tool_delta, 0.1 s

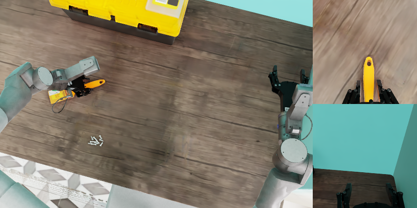R 378 1070 321, 14 27 95, 99 0 -14, 70. L -237 1305 344, 44 88 16, 34 0 -94, 31. Camera 1325, 0 98 21, 100 0 0

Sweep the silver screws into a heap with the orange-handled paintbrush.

L506500489500502500519
